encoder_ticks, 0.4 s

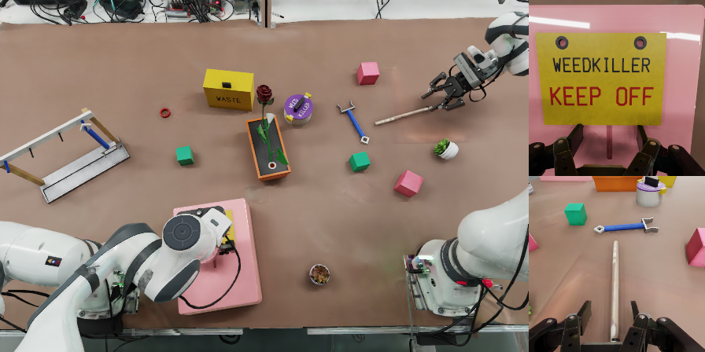R joints -21 41 0 -97 36 104 -147, 556 -578 60, -22 68 -70, 95 31 0, 52. L joints -14 -55 -84 -158 -71 122 -47, 22 171 109, 0 -1 -100, 14 -99 1, 70. Camera -77 22 1045, 34 0 -94, -1 -100 0
1814,2512,2046,944,2453,3233,380,52,1886,1424,1090,246,1241,3431,1514,70

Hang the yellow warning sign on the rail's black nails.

1814,2512,2046,944,2453,3232,380,52,1938,1432,1089,229,1244,3441,1577,70
